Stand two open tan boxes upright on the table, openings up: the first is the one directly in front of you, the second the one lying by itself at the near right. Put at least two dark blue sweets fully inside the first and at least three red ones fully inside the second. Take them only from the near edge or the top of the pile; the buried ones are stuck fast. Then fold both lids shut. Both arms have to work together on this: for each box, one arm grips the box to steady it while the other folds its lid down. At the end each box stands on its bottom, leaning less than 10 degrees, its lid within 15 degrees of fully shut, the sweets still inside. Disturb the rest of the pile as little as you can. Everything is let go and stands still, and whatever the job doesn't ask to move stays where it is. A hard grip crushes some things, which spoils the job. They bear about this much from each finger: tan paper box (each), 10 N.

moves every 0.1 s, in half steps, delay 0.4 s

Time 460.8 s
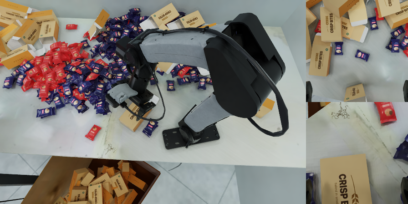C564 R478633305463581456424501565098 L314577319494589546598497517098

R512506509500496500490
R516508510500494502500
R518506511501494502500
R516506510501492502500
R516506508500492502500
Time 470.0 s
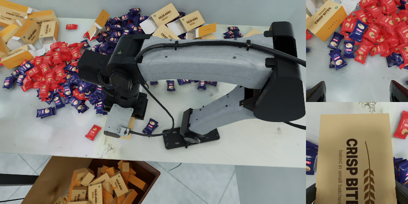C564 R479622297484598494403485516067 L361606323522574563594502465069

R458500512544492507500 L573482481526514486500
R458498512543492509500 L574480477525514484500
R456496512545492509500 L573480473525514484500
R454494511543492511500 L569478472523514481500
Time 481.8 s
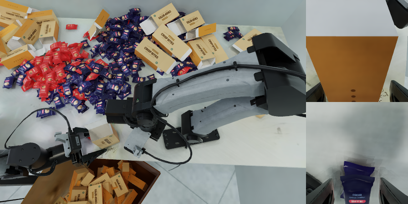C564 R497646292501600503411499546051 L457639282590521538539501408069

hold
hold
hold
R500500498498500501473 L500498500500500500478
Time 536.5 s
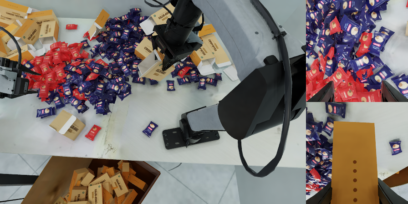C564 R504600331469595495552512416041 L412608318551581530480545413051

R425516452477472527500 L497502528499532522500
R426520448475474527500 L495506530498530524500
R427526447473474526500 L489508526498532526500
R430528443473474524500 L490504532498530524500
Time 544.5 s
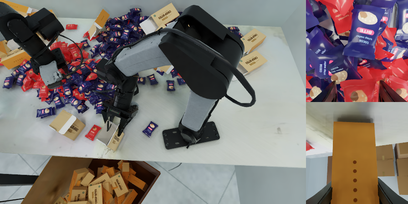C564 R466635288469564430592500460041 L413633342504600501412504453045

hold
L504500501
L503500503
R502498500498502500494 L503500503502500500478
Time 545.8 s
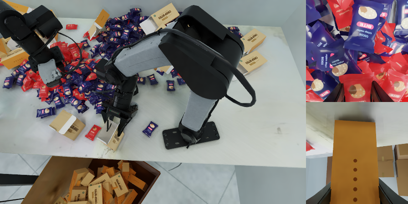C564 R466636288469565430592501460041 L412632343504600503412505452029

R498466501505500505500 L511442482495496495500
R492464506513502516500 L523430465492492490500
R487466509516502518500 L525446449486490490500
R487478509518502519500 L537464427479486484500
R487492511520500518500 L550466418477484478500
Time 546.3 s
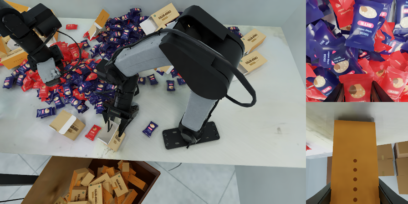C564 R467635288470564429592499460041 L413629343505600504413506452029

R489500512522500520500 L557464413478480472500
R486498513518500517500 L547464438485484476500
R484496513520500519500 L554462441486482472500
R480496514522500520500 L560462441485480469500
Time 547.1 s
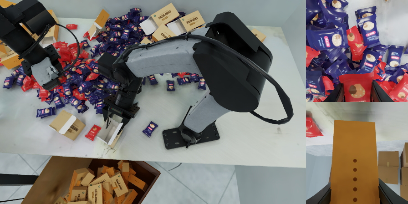C564 R466630289460567437590514458041 L423618328518598495421511439029

R480494514523500522500 L567460432484478465500
R481492512520500519500 L557462446489484470500
R478492513520500519500 L564458444487484468500
R478492515520500519500 L567456447486482466500
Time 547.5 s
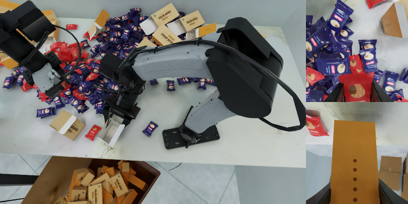C564 R466630289455568442588522459041 L430615319528596491428514432029

R480492514520500519500 L570458435484478465500
R480492514518500517500 L558460451487484470500
R478490513518500519500 L565454448487484468500
R478492513518500519500 L567454449486482466500
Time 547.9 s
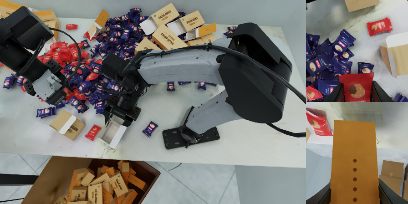C564 R466630289452569446587529459041 L436612310537592488436517425029

R481490512518500519500 L563458446486482466500
R479488511516500517500 L561454445488484466500
R479488511515500516500 L559452455490486467500
R479488511515500514500 L554454466491488471500
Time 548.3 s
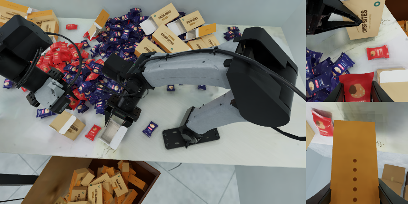C564 R466631290449569449585534460041 L443609301547587487445518419029

R481490512513498514500 L546458474492490473500
R481488512513498514500 L537464483495494478500
R485490511510498511500 L529466483495496480500
R488492507508498508500 L527466482497496481500
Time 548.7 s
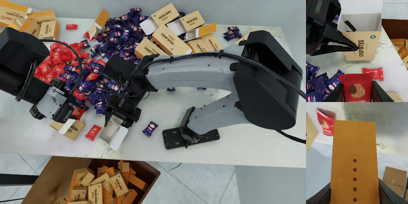C564 R465630290446569451584538461041 L449607293556582487453518413029

R493494504505498505500 L526466480497498481500
R495496503 L526466478499498481500
R498496501 L527466482499498481500
L527466484499498481500
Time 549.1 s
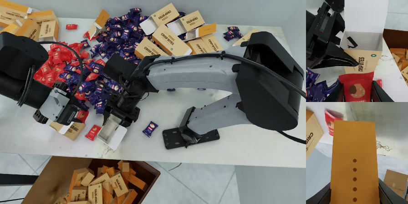C564 R464630291444568454582542462041 L452606291561579487459518411029

L521470491500498484500
L518472494501500486500
L513472497503502486500
L513472497503502486500
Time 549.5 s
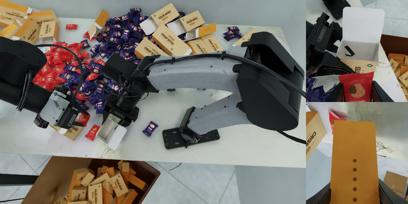C564 R463630291443568455582544464041 L454605288563576487461517409029

L513472497503502486500
L513472497503502486500
L511476497503502488500
L509484498502502492500
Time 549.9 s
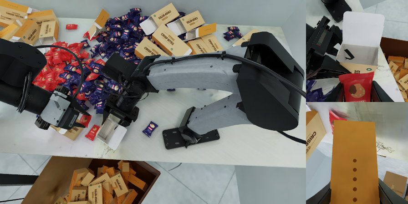C564 R463629291443568455582545464041 L455605287564575487463516409029

L505494497
hold
hold
L499504498
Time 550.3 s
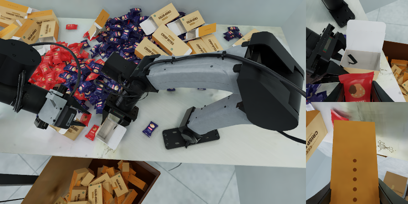C564 R463629292443568455582545464041 L456602287568573489463520409029

L499504498
L498504500
hold
hold
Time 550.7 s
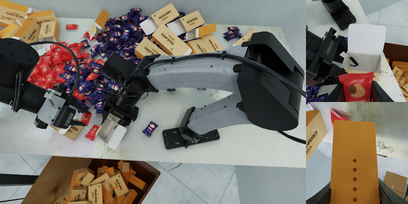C564 R463629292443568455582545464041 L457601287569572488463521409029

L513492491497504497500
L524482479494508492500
L543476470491510487500
L556474467489510485500
L567492473493506488500
L567516480493504494500
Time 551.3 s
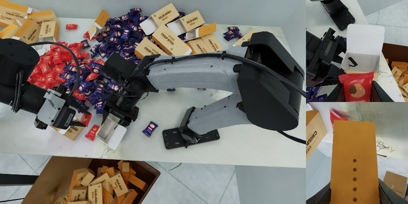C564 R463629291443568455582545464041 L457601286569571487462520409029

L564534485
L558538490
L543538501
L530538512
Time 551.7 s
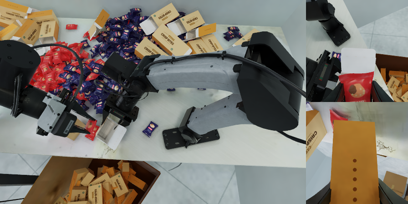C564 R463629291443568455582545464041 L463597280573566481459519411029

L517538521503494497500
L506550524
L501546521
L500536523
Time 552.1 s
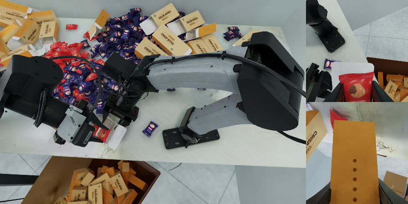C564 R463629291443568455582545464041 L470603277572566478457517411029

L502526525
L499524527
L498524524
L501520521
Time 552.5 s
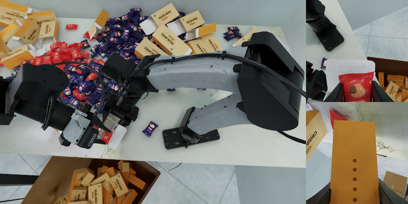C564 R463629291443568455582545464041 L470608277572566478457517411029

L499520520
L498520518
L497520520
L499514518
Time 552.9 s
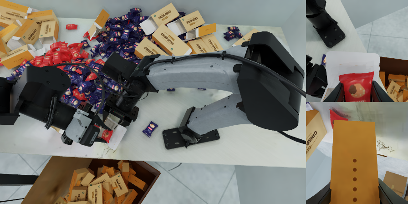C564 R463629291443568454582545464041 L469611279572566479459517410029

L502508515
L503504513
L501506511
L501506511
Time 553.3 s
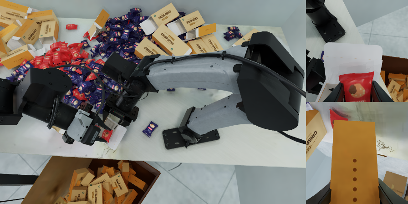C564 R463629291443568454582545464041 L468614280572566479459516410029

L501506511
L501506511
L500506508
L501506504
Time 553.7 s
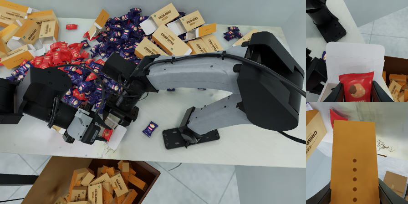C564 R463629291443568454582545464041 L468613280573565479460517410029

L502508500
L500508498
L500508498
L500508498
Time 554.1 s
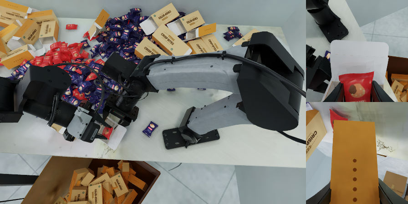C564 R463629291443568454582545464041 L468613282573565480460518410029

L500508498
L500508500
L500504500
hold
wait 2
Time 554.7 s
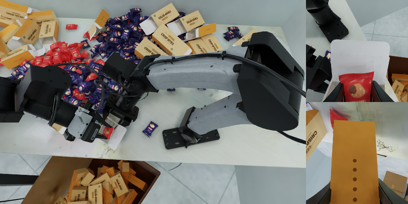C564 R463629291443568454582545464041 L468614282573565480459518410029

L500500500500500500514
L500500500500500500509
L500500500500500500505
L500500500
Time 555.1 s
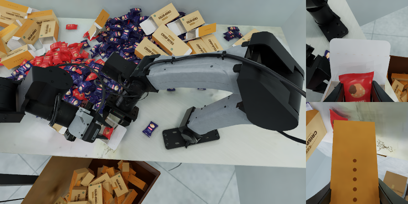C564 R463629291443568454582545464041 L468614282573565480459518410029

L500500500
hold
hold
L492482500501500502500
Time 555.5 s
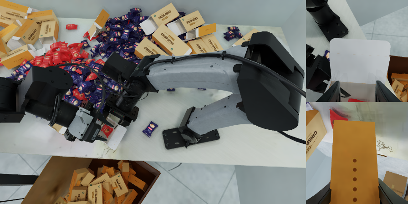C564 R463629291443568454582545464041 L468614282573565480459518410039

L485464500501500504500
L467432506508498517500
L455398513515498524500
L437412536520500526500
L417456551521504530500
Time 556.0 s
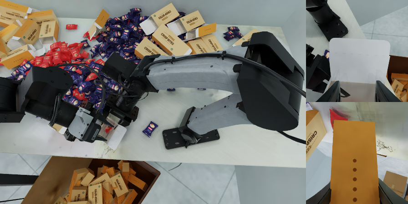C564 R463629291443568454582545464041 L468615281572566480459517410039

L398508561520506536500
L397518565520510534512
L408508561520514528512
L415504559521518524507
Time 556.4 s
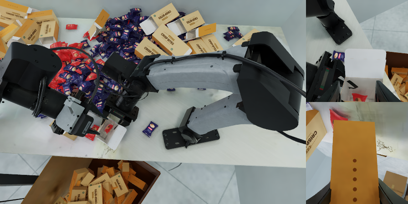C564 R463629291443568454582545464041 L466601284568571483457520412039

L417506560521518524500
L417512560521520524500
L417518560518520525500
L417520560518520525500
